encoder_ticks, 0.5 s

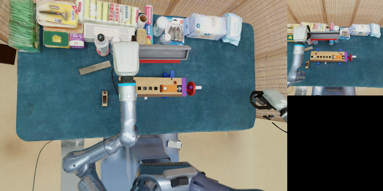R joints 13 -32 33 -90 37 -26 263, 347 -427 241, -18 58 -80, 98 9 -15, 0, tips -13 101 103, -34 106 135, -40 78 98, -55 78 85, -68 79 71. L joints -37 -106 -73 -112 31 64 -252, 548 169 355, 57 -26 -78, 81 3 59, 7, tips -8 100 108, 11 109 142, 17 79 86, 33 80 75, 51 81 71. Camera 352 246 948, 4 -20 -98, -1 -98 20
2198,1687,2424,1022,2470,1754,5046,0,-13,101,103,-34,106,135,-40,78,98,-55,78,85,-68,79,71,1622,837,1214,769,2405,2777,-823,7,-8,100,108,11,109,142,17,79,86,33,80,75,51,81,71

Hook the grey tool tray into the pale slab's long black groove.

2198,1687,2424,1022,2470,1754,5046,0,-13,101,103,-34,105,135,-40,78,98,-55,78,85,-68,79,71,1680,687,1416,1101,2852,2680,-1237,0,-8,100,108,11,109,142,17,79,86,33,80,75,51,81,70
